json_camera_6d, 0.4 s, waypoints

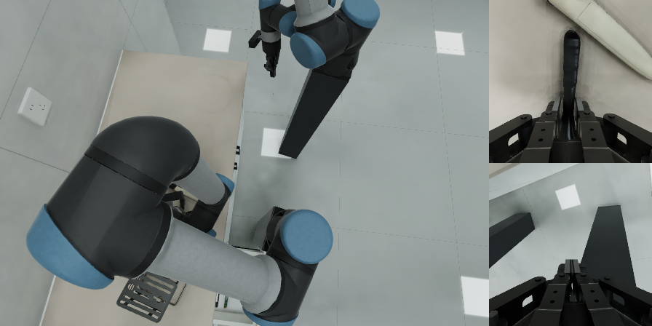R 124 -394 1100, 13 59 80, 42 -76 49, 1. L -235 203 951, -2 20 98, 98 -20 6, 14. Camera 1371, 0 -27 -96
{"right": {"position": [0.124, -0.394, 1.100], "rotation": [-0.898, -0.270, 0.348, 0.420, -0.762, 0.493], "gripper": 0.001}, "left": {"position": [-0.235, 0.203, 0.951], "rotation": [-0.207, -0.960, 0.188, 0.978, -0.200, 0.058], "gripper": 0.014}}

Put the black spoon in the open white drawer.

{"right": {"position": [0.124, -0.393, 1.100], "rotation": [-0.898, -0.269, 0.349, 0.420, -0.762, 0.493], "gripper": 0.000}, "left": {"position": [-0.207, 0.219, 0.916], "rotation": [-0.210, -0.964, 0.164, 0.978, -0.209, 0.021], "gripper": 0.000}}
